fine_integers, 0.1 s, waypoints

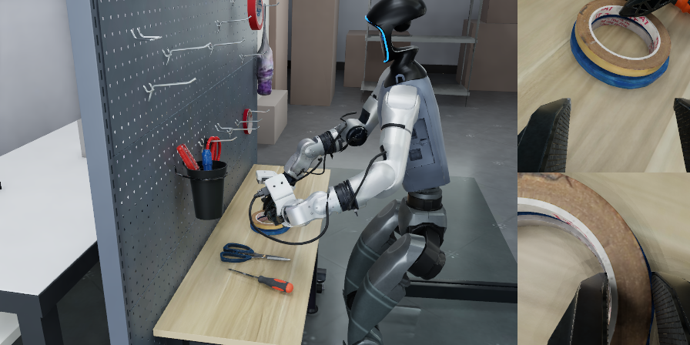R 348 -4 28, 52 23 -82, 40 -92 0, 17. L 270 194 124, 43 -80 -41, -79 -55 25, 42. Camera 45 1294 664, 23 -90 -36, -97 -24 0
34787,-389,2817,-28263,-5863,-8763,1749,27047,19449,12406,20133,-8503,10969,4189

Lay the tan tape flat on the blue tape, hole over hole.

34675,-572,2593,-28342,-5822,-8722,0,27003,19417,12372,20255,-8487,11011,4230
